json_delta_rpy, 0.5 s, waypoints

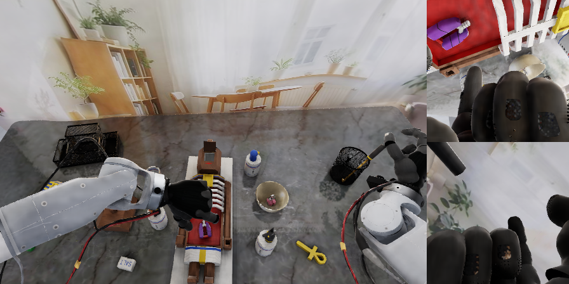R 535 -496 231, 93 25 27, -26 97 1, 38, tips -20 -128 217, -6 -167 203, -6 -114 116, 1 -118 100, 4 -112 83. L 376 19 87, -23 -7 -97, 31 -95 0, 44, tips -26 139 200, -14 190 192, -14 134 98, -5 130 90, 3 129 80. Camera 98 -12 714, 66 -1 -75, -1 -100 0

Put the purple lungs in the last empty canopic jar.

{"right": {"rotation": {"roll": 0.1, "pitch": 0.0, "yaw": 0.0}, "grip": 0.42, "thumb": {"thumb_x": 0.4, "thumb_y": -0.3, "thumb_z": -0.1}, "index": {"index_x": 0.2, "index_y": 0.4, "index_z": -0.2}, "middle": {"middle_x": -0.2, "middle_y": 0.0, "middle_z": -0.2}}, "left": {"position": {"x": -17.8, "y": -13.6, "z": -10.0}, "rotation": {"roll": 4.1, "pitch": -13.0, "yaw": -10.7}, "thumb": {"thumb_x": 0.0, "thumb_y": -0.1, "thumb_z": 0.0}, "middle": {"middle_x": 0.1, "middle_y": 0.0, "middle_z": 0.2}, "little": {"little_x": -0.1, "little_y": 0.0, "little_z": -0.1}}}
